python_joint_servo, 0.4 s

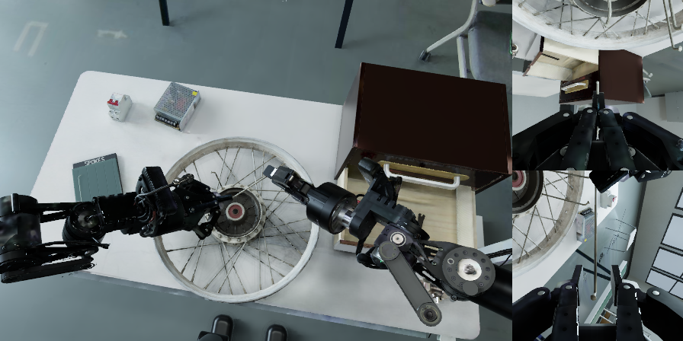R joints 77 -36 -3 104 -16 -9 -11, 404 4 299, 47 73 -49, 6 53 85, 30. L joints -69 57 7 -119 98 -5 6, 351 93 256, 47 -67 -57, 81 59 -2, 2. Camera 155 -5 950, 36 7 -93, 18 -98 0
right.servo_j([1.352, -0.632, -0.049, 1.807, -0.279, -0.157, -0.192])
right.gripper.move(0.030)
left.servo_j([-1.196, 1.003, 0.114, -2.081, 1.719, -0.088, 0.113])
left.gripper.move(0.002)

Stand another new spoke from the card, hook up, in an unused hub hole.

right.servo_j([1.343, -0.581, -0.050, 1.761, -0.283, -0.161, -0.187])
right.gripper.move(0.026)
left.servo_j([-1.198, 1.002, 0.114, -2.079, 1.719, -0.087, 0.113])
left.gripper.move(0.000)
